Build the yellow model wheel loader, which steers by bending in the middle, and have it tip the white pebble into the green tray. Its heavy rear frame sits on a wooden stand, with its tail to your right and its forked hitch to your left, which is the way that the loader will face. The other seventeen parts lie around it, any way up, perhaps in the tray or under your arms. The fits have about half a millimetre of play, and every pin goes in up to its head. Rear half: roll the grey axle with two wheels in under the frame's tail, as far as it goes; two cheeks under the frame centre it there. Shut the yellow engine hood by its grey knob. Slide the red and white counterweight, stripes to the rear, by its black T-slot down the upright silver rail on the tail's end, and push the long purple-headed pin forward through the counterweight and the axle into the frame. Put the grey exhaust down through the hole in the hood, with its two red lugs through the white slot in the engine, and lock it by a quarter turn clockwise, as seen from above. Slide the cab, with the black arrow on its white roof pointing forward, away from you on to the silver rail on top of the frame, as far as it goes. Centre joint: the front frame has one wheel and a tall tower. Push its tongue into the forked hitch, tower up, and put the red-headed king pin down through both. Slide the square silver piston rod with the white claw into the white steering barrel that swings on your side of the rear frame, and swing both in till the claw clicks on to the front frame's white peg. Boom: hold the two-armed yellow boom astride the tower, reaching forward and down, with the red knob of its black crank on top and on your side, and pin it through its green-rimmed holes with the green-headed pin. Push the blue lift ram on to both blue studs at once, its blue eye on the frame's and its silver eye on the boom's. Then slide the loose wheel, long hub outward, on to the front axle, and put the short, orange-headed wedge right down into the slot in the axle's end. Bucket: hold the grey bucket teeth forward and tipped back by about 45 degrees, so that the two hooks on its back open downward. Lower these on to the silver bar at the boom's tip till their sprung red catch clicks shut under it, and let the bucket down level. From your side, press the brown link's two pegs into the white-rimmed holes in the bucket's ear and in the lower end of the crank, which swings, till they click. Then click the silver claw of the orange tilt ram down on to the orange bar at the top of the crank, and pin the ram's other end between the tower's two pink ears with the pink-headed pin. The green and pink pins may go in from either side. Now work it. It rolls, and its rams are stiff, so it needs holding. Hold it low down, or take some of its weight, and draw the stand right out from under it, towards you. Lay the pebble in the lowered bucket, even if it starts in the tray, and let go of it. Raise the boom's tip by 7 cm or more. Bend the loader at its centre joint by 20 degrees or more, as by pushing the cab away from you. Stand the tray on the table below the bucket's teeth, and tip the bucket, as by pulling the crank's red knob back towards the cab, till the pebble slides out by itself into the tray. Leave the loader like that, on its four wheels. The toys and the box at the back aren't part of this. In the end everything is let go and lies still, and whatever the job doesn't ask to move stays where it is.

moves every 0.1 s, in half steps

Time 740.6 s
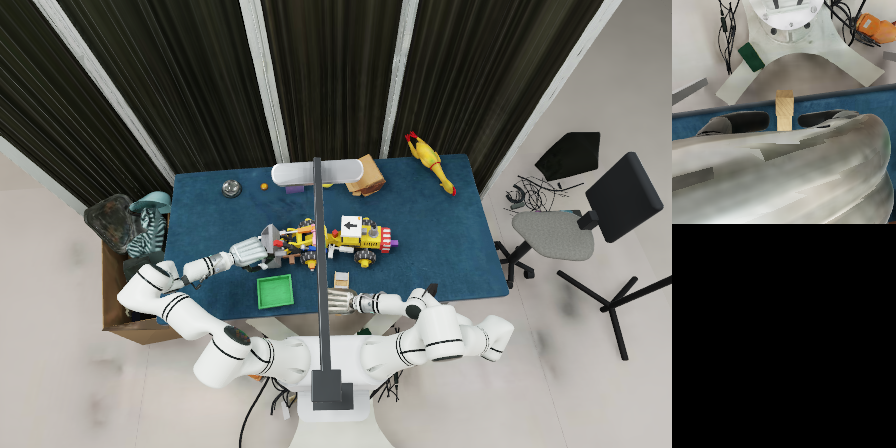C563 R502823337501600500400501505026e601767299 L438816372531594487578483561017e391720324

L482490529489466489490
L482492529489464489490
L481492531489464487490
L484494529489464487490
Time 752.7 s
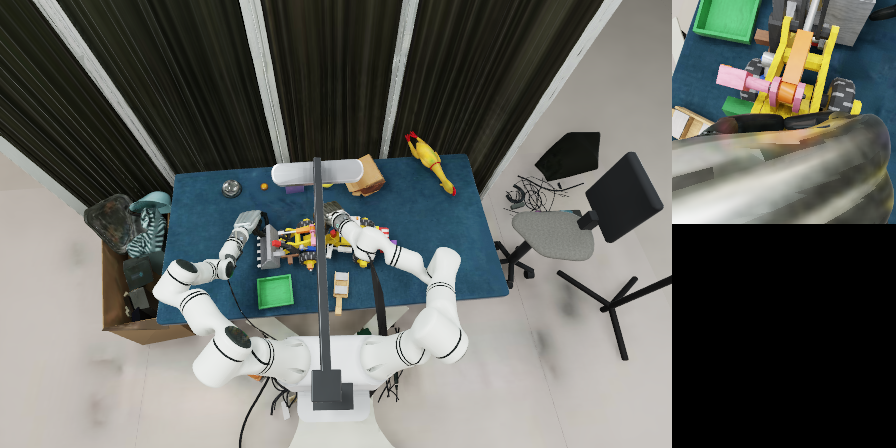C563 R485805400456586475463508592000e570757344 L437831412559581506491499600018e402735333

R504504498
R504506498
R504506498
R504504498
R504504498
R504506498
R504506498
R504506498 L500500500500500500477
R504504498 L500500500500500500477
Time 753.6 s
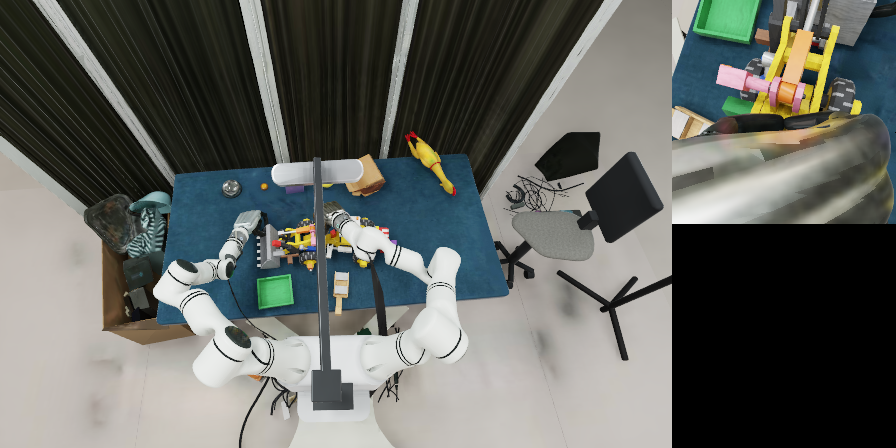C563 R485805400456586474462508592000e570757344 L437831412558581506491499600005e402735333

R504504498
R504504498
R504504498
R504504498
R502504498
R502504500
R502504500
R504504498
R504504498
R504504500
R502504500
R502504498
R502504498 L496492500500500506500
R504504500 L492482499499500510500
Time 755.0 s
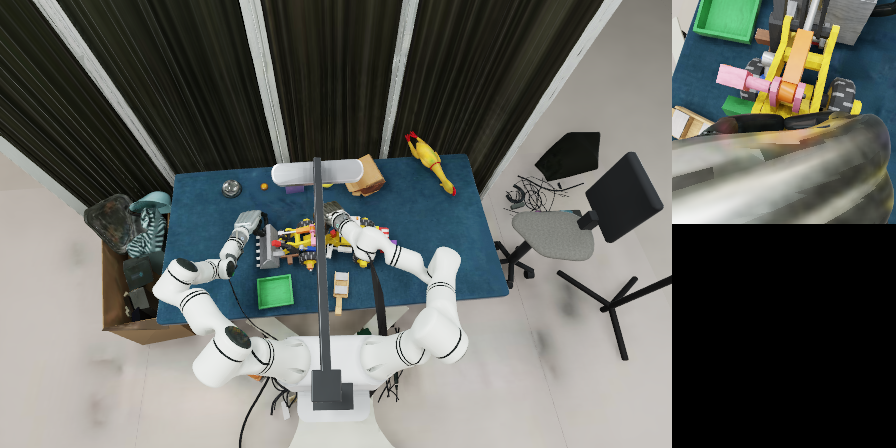C563 R485805400456586474462508592000e570757344 L437830412556583505491499600004e402733334

R504504500 L490476501499500510500
R502504498 L490476503499500510500
R504504500 L490472505501498510500
R504504500 L489470507501498510500
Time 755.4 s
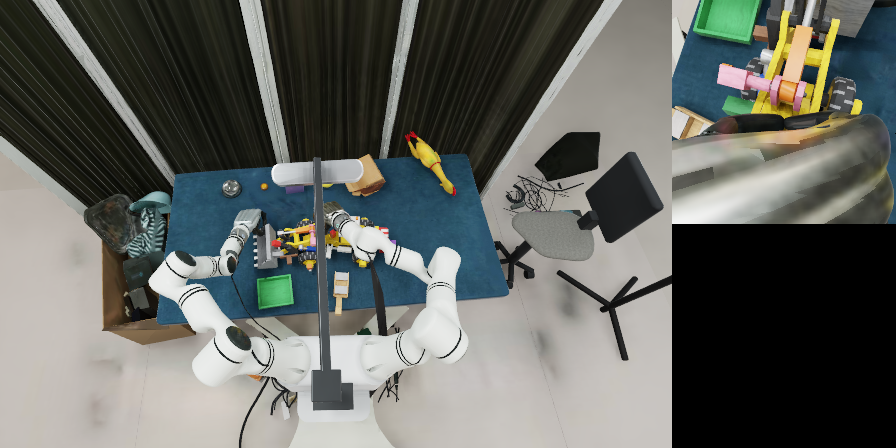C563 R485805400456586474462508592000e570757344 L436827411549587503492501600004e403726336

R504504500 L489468507501498510500
R504504500 L489468509503498512500
R504504500 L491468509503498512500
R504504500 L491468509501498510500
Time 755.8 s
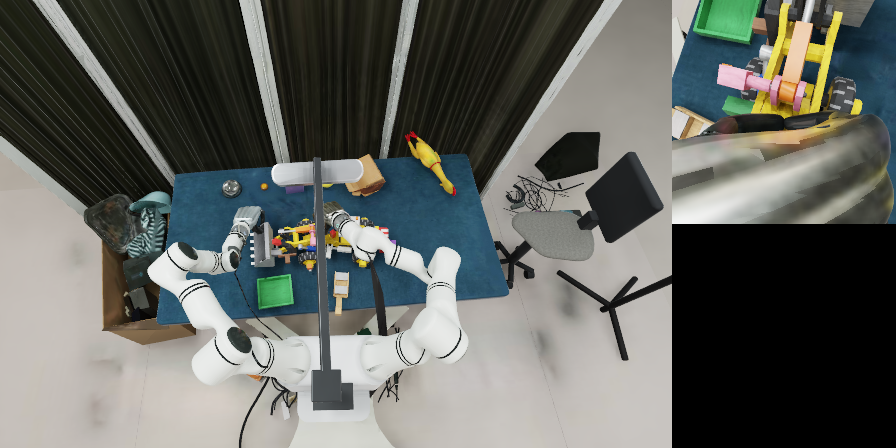C563 R485805400456586474462508592000e570757344 L434822411541591502492501600004e406719339

R504504500 L493468509501498510500
R504504500 L493468509503498512500
R504504500 L495478508503498506500
R504504500 L497486510
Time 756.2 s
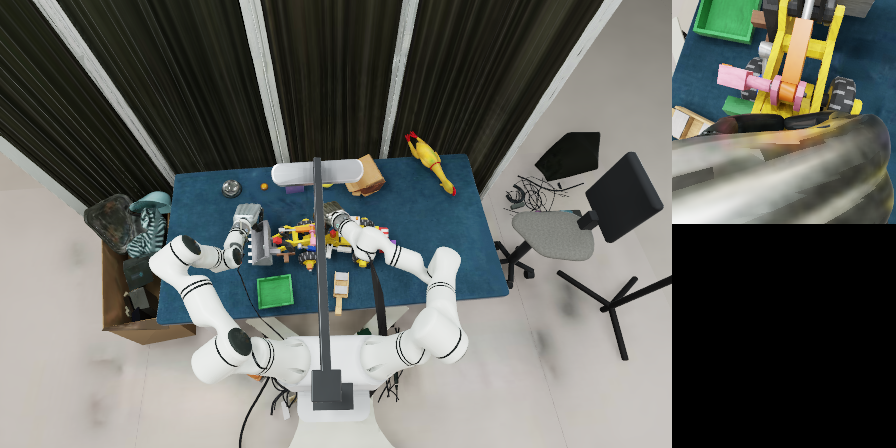C563 R485805400456586474462508592000e570757344 L434819411535594502492501600004e409714340

R504504500 L497490510
R504504500 L497490508
R504504500 L497490508
R504504500 L497490510
R504504500 L497490510
R504504500 L497490508
R504504500 L497482510502500504500
R504504500 L497472512501500510500
R504504500 L497468512503498512500
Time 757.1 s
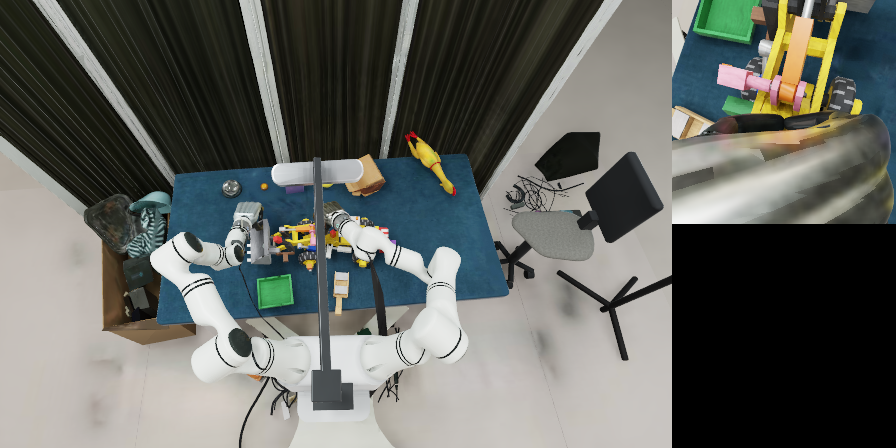C563 R485805400456586474462508592000e570757344 L433817411531595501492501600004e411711341

R504504500 L497468510503498510500
R504504500 L497466510503498510500
R504504500 L497466510503500512500
R504504500 L499466510503500512500
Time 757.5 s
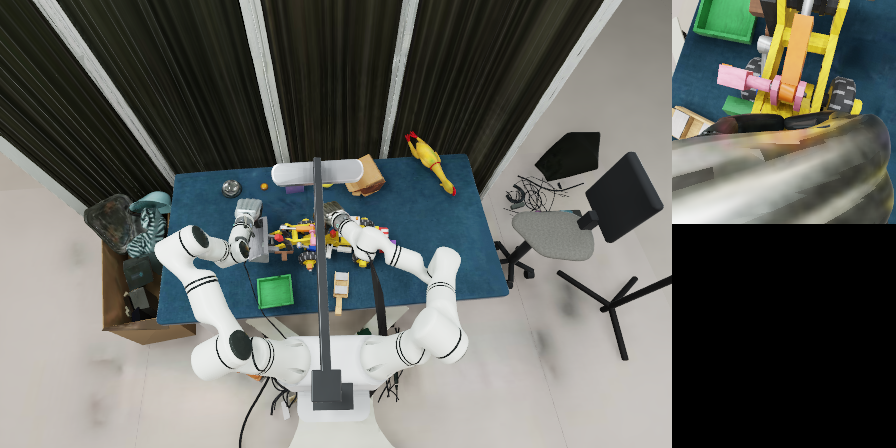C563 R485805400456586474462508592000e570757344 L433812411522598501492501600004e416705343

R504504500 L499468510501498512500
R504504500 L501468508501498510500
R504504500 L501466508503500510500
R502504500 L501468510503500512500
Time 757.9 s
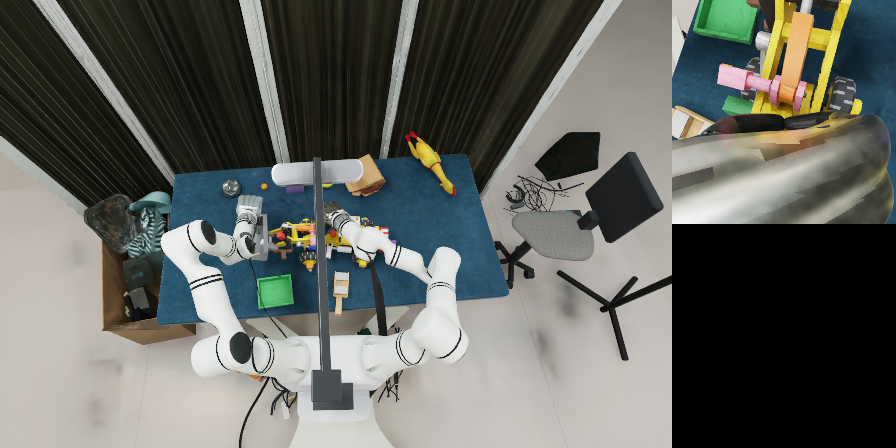C563 R485805400456586474462508592000e570757344 L433807411513599500492501600004e422699344

R502504500 L503468508501500512500
R504504500 L503468508503500512500
R504504498 L503468508503500510500
R504504498 L505468508501500510500
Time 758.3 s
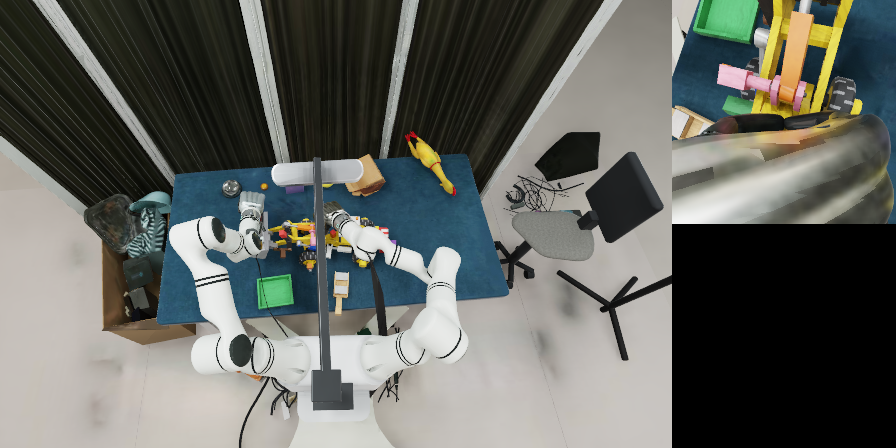C563 R485805400456586474462508592000e570757344 L433802411505600499492501600004e428695344

R502504500 L505468508501500512500
R502504500 L503480508501498506500
R502504500 L501490506
R502504498 L501494506
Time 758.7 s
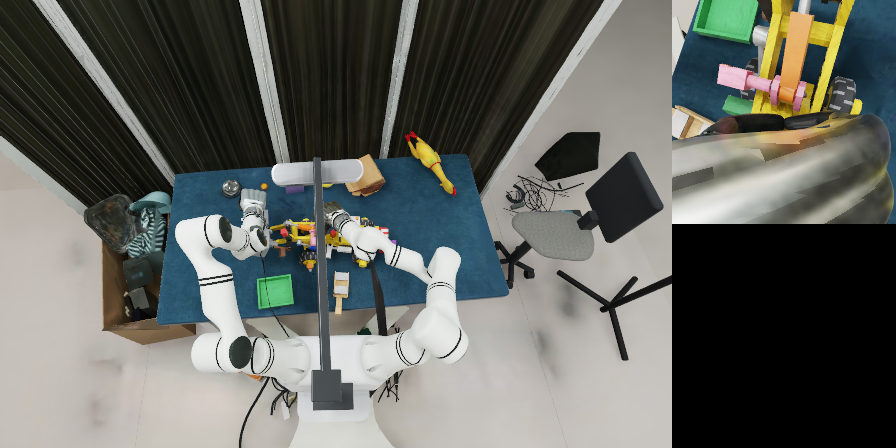C563 R485805400456586475462508592000e570757344 L434800411501600499491501600004e432693344

R502504498 L501494506
R502504498 L501494506
R502504498 L501494506
R502504500 L501494506
R502504500 L501494506
R502504498 L500502506502500496500
R502504498 L498512504501500492500
R502504498 L498510502500500494524
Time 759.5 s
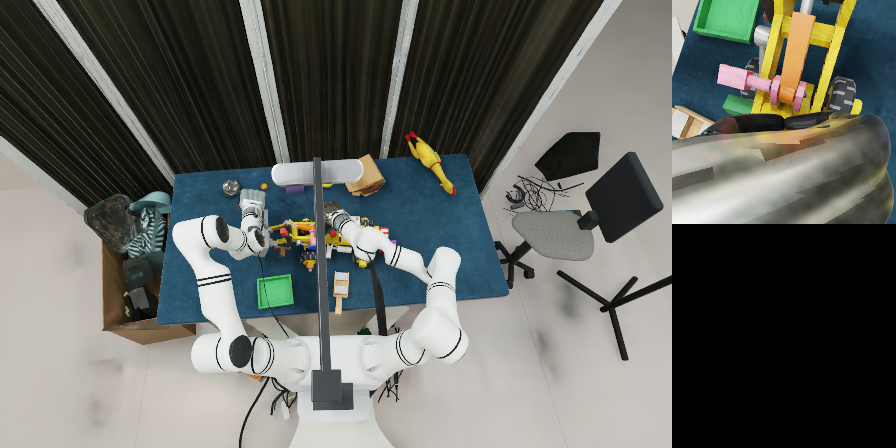C563 R485805400456586475462508592000e570757344 L434801412504600500491501600006e430694344

R502504498 L500504500500500498524
R502504500 L500502500500500500512
R502504500 L499506494498500500505
R502504498 L499506494
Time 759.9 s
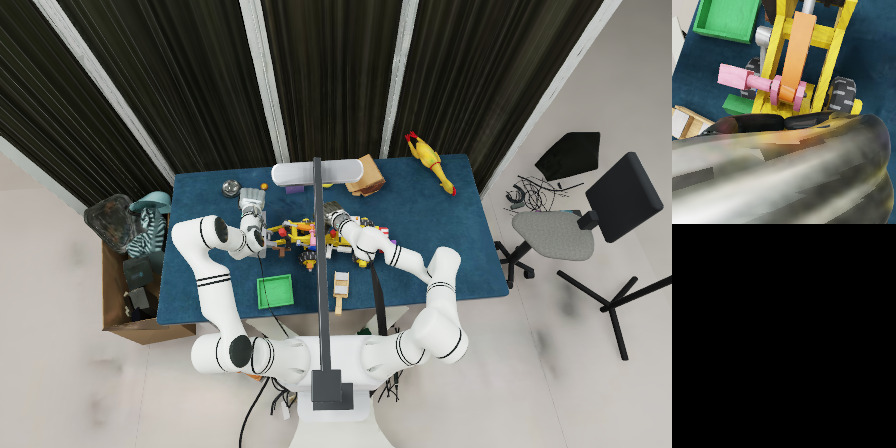C563 R485805400456586474462508592000e570756344 L434800413504600501491499600016e429693344

R504504498 L499506494
R504504500 L499506492
R502504500 L499506492
R502504498 L501508492
R502486498 L499490492
R502468498 L497472492
R504444500508494495500 L491458489498504500500
R506430500515486491500 L483454483500508500500
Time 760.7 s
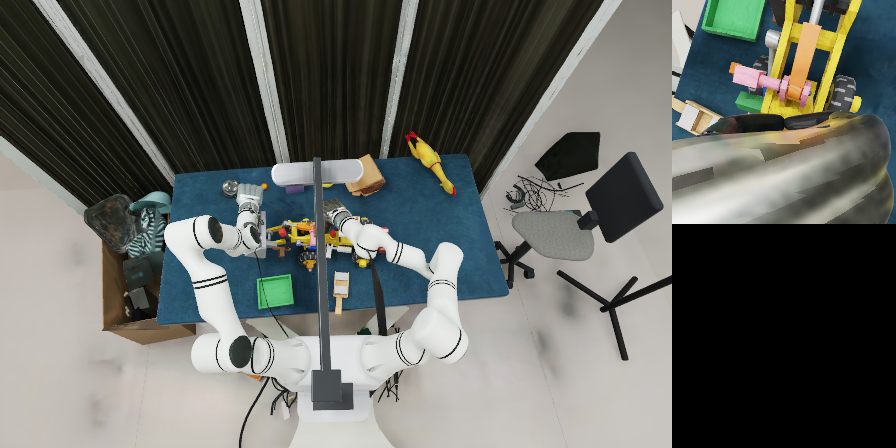C563 R487799399461589475460508591000e572752346 L433793413505600502493498600016e425688340

R510432497519480488500 L463454465506520497500
R512436495521476486500 L446458451511530493500
R511454493519476486500 L434466448510528495500
R511468493517478485500 L444468451512528497500
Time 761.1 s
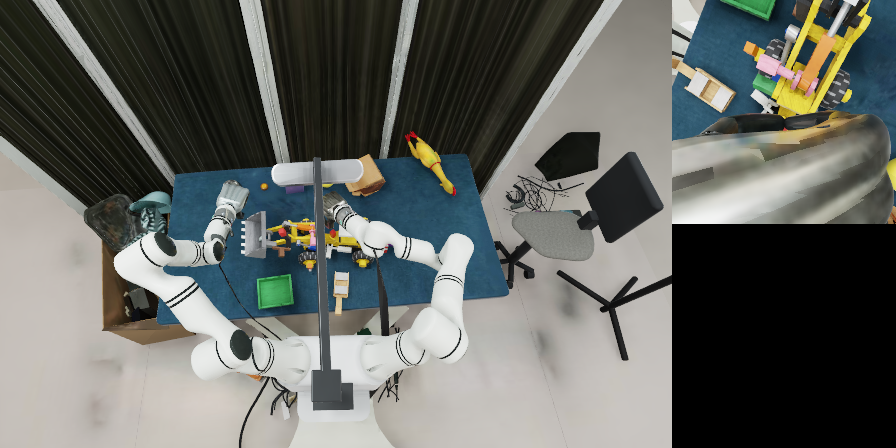C563 R491789398475595483447501584000e576744349 L423783406511599510512489599016e406684326

R504480494513482491500 L459482460508522499500
R502482494515482491500 L459484460506522499500
R507484491517478487500 L455476456508528499500
R504486494513484491500 L455486464508520503500
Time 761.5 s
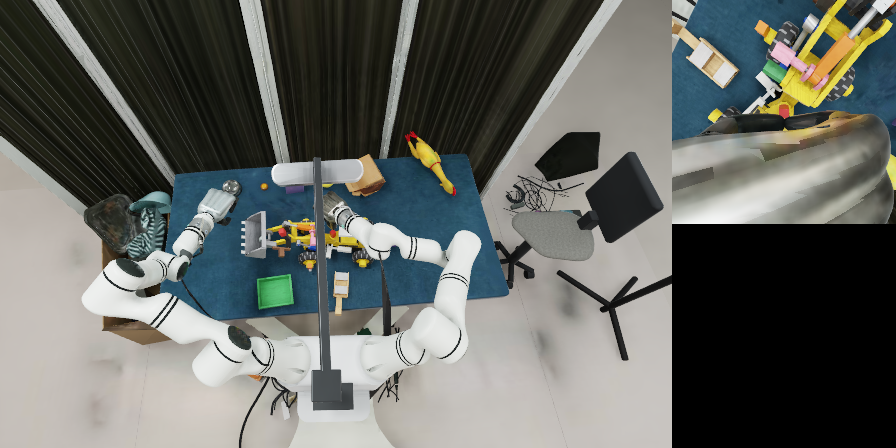C563 R493786397486599490436498577000e580740349 L415777398516598515528481594016e394684312

R506490495513484489500 L463494461508524505500e471510459
R509492491519476486500 L470492451508534501500
R509492489521472484500e523496490 L458498444508536505505
R509494489521474484500e521496490 L465504443508536505505
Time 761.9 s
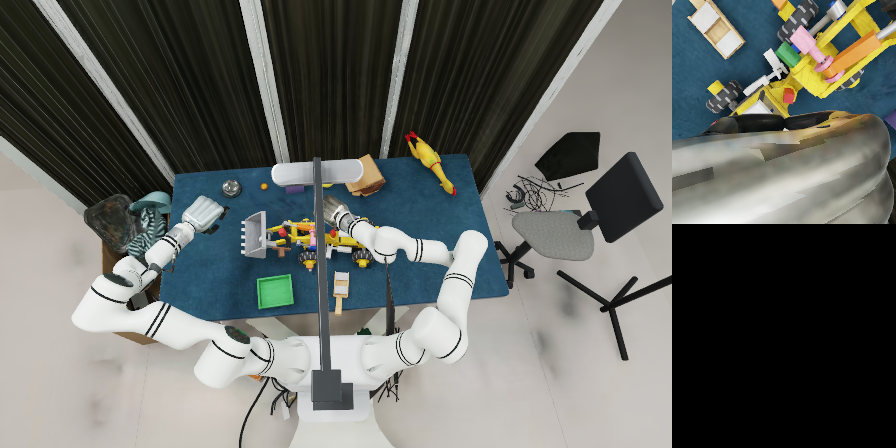C563 R496786395499600503424498565000e584738348 L409774389520596517549475584017e389687307

R505498486519476486500 L475510442506538502500
R507502487521474484500 L479514442506538502500
R509504487521472484500 L487520443506536504500
R507506487521474484500 L491524441504536504500
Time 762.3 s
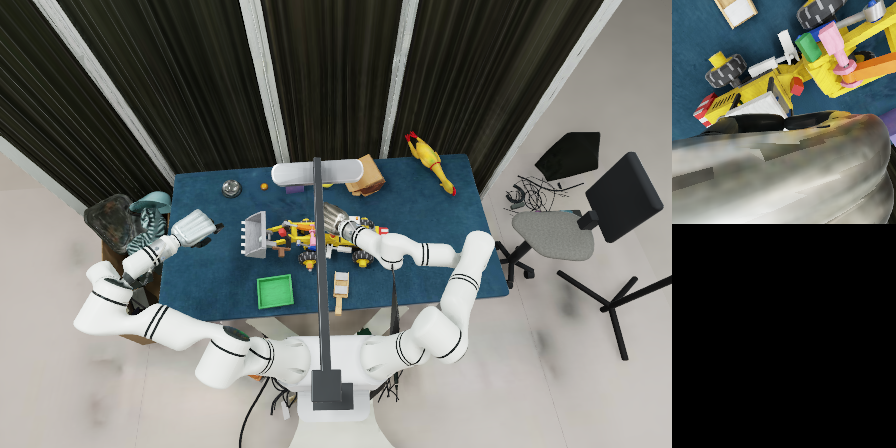C563 R499787393511598518413500549000e588736346 L405776378522596516571473565018e386695307

R507510485521474484500 L497530442504536504500
R505514482521472484500 L501536442503536506500
R507518485521474484500 L509544441503536508500
R505520482519474484500 L513548443505536510500
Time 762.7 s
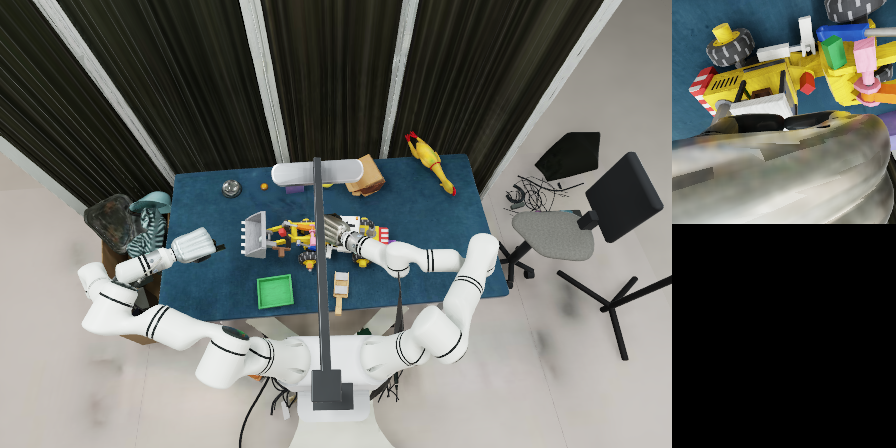C563 R502791390519592536406506533000e592736344 L406783367520597514587475543018e383705309

R505520482517476485500 L523552446503530510505
R503522484517478487500 L526554452503526510505
R501518486515482489500e511518487 L523546462501520508500
R499522486513482491500 L529548468503514508500
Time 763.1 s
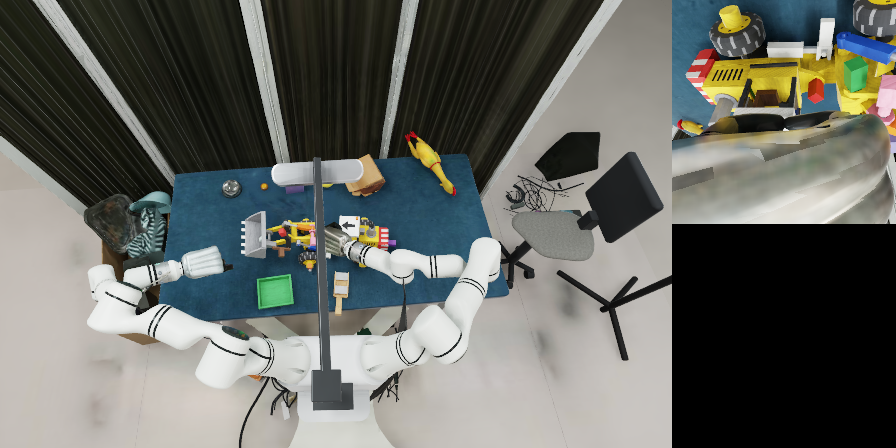C563 R504796388522584549403514520000e595738341 L411792359515598515595481525019e383709311

R499528484513482491500 L537556471505514512500
R501532484513482489500 L539562467503514512500
R499538484513482491500 L538560475503508512500
R501546484513482491500 L544560480503502512500
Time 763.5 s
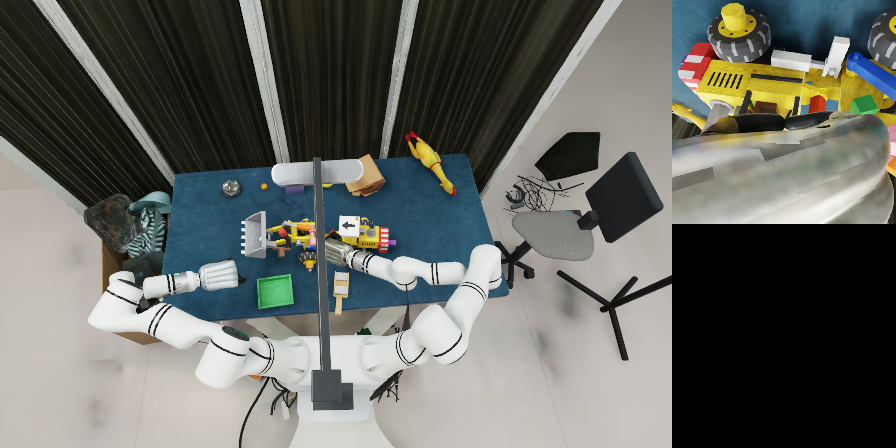C563 R505805385522577560403521510000e596743338 L419803354508598519598489516019e384709311

R501550482513482489500 L546560482505502510500
R497526490508488495500 L525536488501500506500
R497526508504492498500 L527538488501500506500
R498538524506492497500 L535550489507502511500
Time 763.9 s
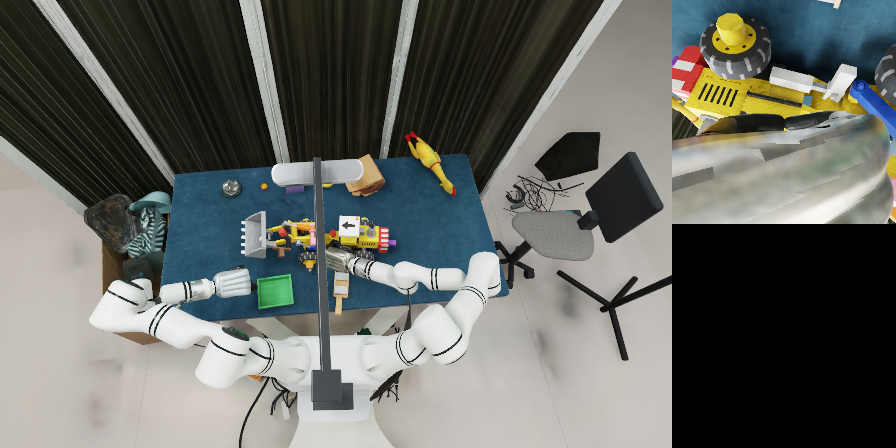C563 R507813386522572566403526504000e597747335 L425812352502597524599495514019e384710312

R500544524506492497500 L544554484503502510500
R493528511504492498500 L529538488501500506500
R494506503 L516534495
R492496499 L508536499500498502500
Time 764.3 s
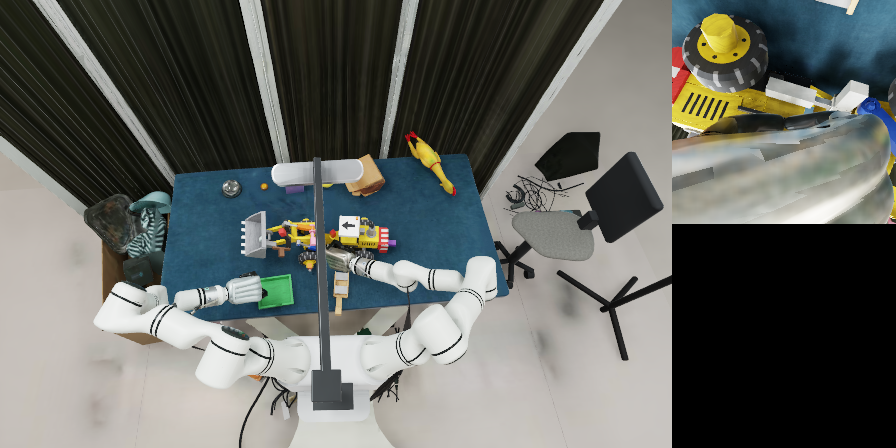C563 R507818389521570568404528502000e596751334 L431820351498597526599499512019e384715312

R492494497 L506534500
R494494500 L506530500500500502500
R494494500 L504524500
R494494500 L504520498
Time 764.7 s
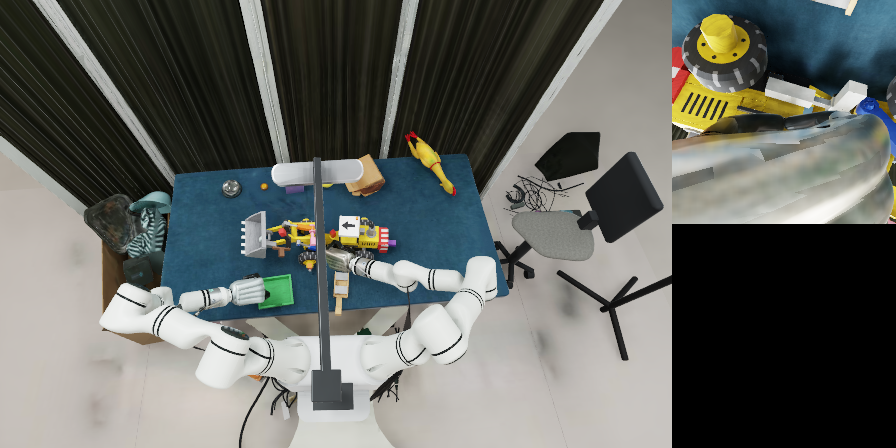C563 R507818388521570568404527502000e596751334 L432824351497596526599499512019e384719313

R494494500 L504518498
R494496500 L504520498500500502500
R494496500 L502520500
R496496500 L502516498
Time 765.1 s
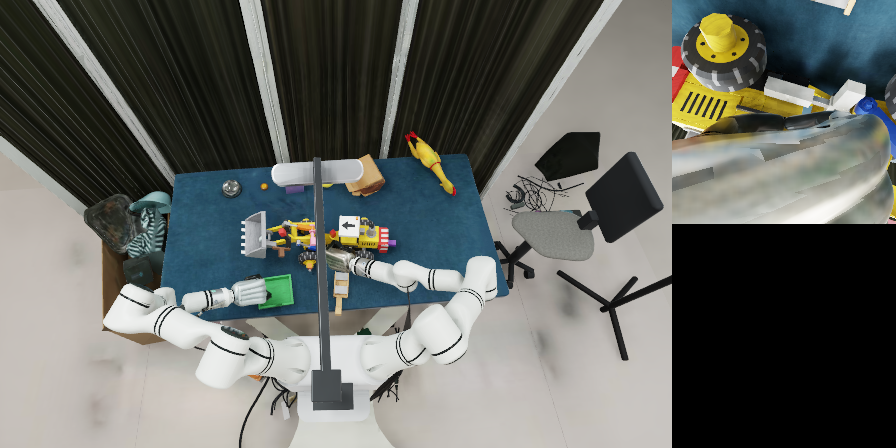C563 R507818388521570568404527501000e596751334 L432827352497596527599500511019e384722313

R496496500 L502510498
R496498500 L500506498
L498504498
L500504496
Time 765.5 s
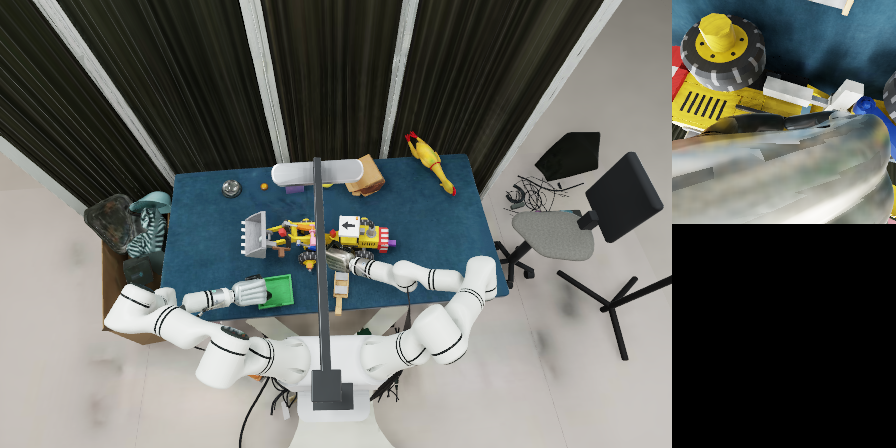C563 R506818388521570568404527501000e595751334 L432828352497596527599500512019e384722314

L500504496
L500504496
L500504496
L500504496
L500504498
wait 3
R501496508
R501494514
R503494516
R501498512
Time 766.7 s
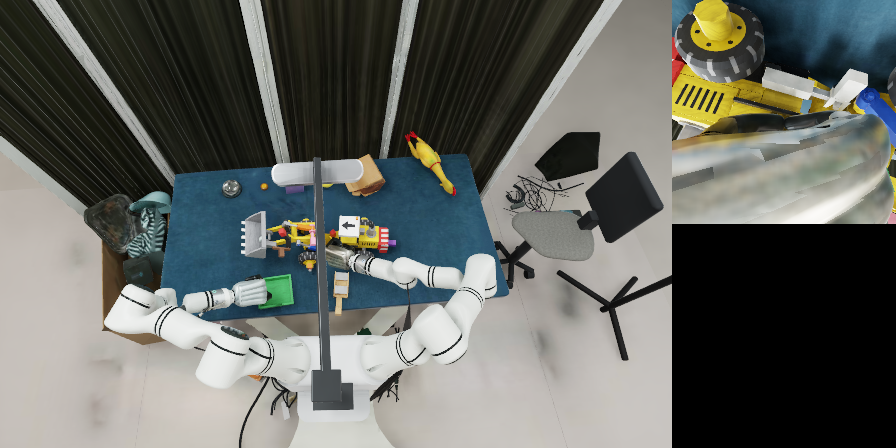C563 R506817391520570568404527501000e595750335 L432828352497596526599500512019e384722313

R501500512
R501500512
R503500514
R507498517
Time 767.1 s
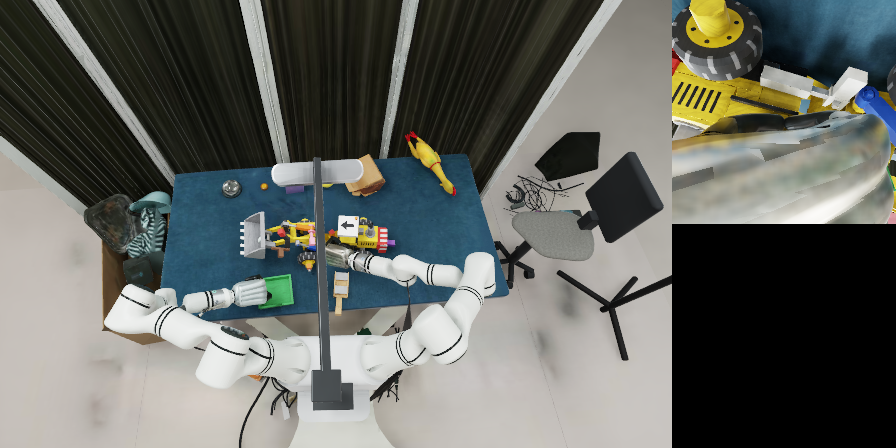C563 R505817391519571568403526499000e594749336 L432828352497596526599500512020e384722313

R510498521
R512500525
R514500521
R515498517502506498500
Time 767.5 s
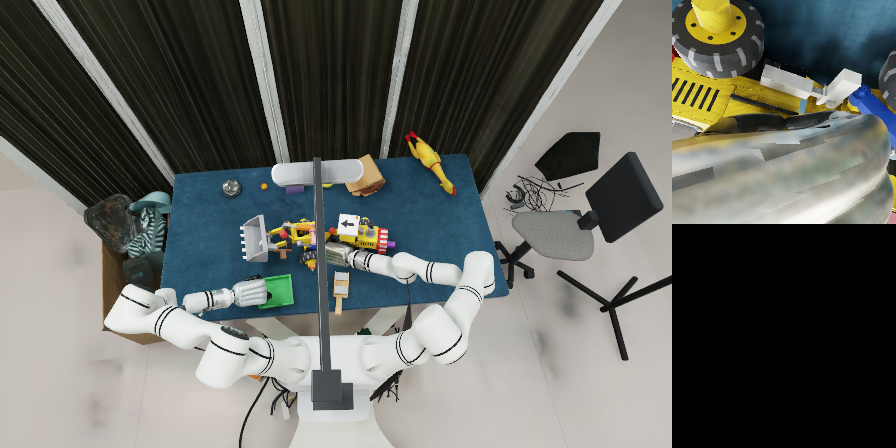C563 R505817393518571568403526499000e594749337 L432828352497596526599500512020e384723313

R513498513
R511500513
R511500511
R511498511
R511498511
R511500511
R511500513503504506500
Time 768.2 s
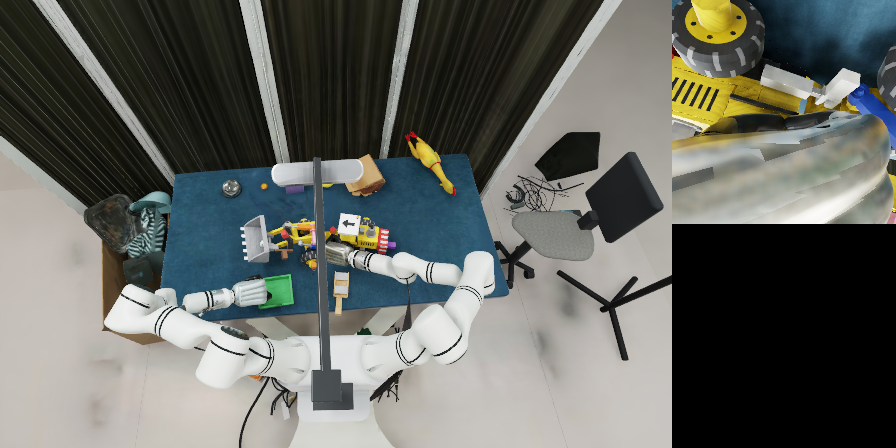C563 R505817393518571568403525500000e594750335 L432828352497596526599500512020e384723313

R511500515505504516500
R513500517504504520500
R515500517504504518500
R515502517503504516500
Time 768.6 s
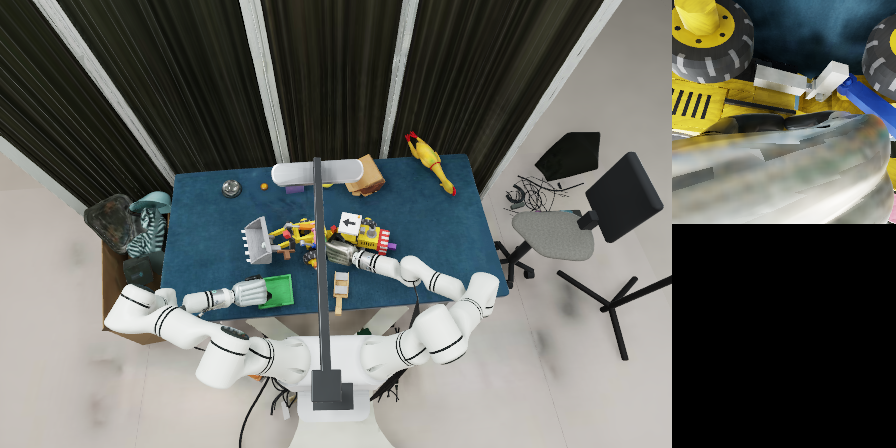C563 R505817395507572569401511500000e596760325 L432828352497596526599500512020e384723313

R513502515503504514500
R513502515501504506500
R515502517
R515502515
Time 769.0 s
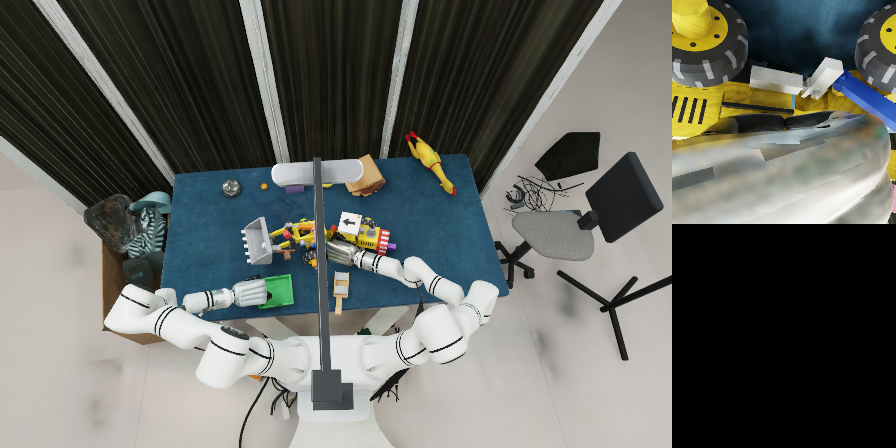C563 R505817395503572570400505499000e595764321 L432828352497596526599500512020e384723313

R517502515502506498500
R517502515502506498500
R517502515
R517502515
R517502515
R517502515
R517502515500504496500
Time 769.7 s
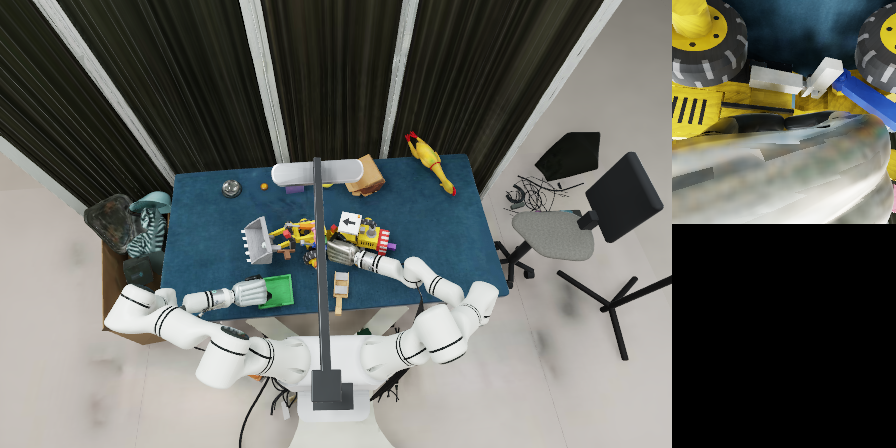C563 R505817395503572570400504499000e595764321 L432828352497596526599500512020e384723313

R517502515500504496500
R517504517502504496500
R515504517502506496500
R517504517502506498500
